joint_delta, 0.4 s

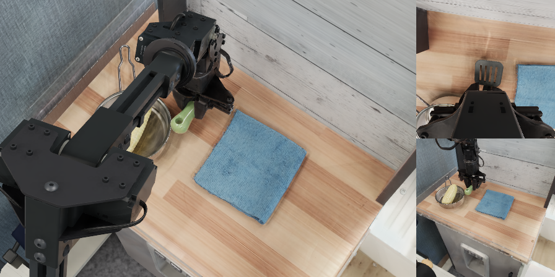R joints 17 29 4 1 57 8, 353 108 33, -4 -1 -100, 13 -99 1, 17. Camera 82 -121 766, 31 24 -92, 61 -79 0

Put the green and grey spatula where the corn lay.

R500482485497518502483
